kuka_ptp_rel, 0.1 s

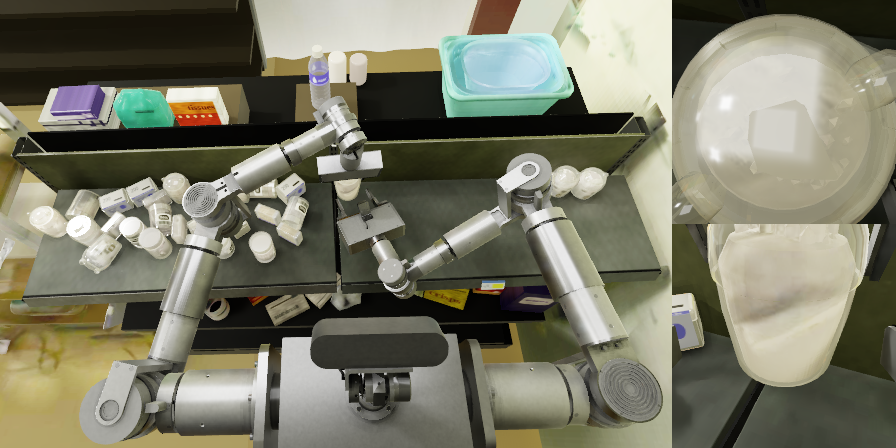R joints -1 100 -21 -104 8 90 110, 513 3 124, 91 34 -24, 35 -94 1, 80. L joints -10 104 -6 -49 104 -91 113, 561 19 151, 34 2 -94, 9 -100 1, 73. Camera -47 39 1086, 45 1 -89, -2 -100 -2

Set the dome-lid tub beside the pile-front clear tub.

R: PTP_REL {A1 -0.40, A2 -0.12, A3 -0.05, A4 2.29, A5 -0.38, A6 -2.24, A7 -0.43}
R: GRIP(78.8)
L: GRIP(67.9)
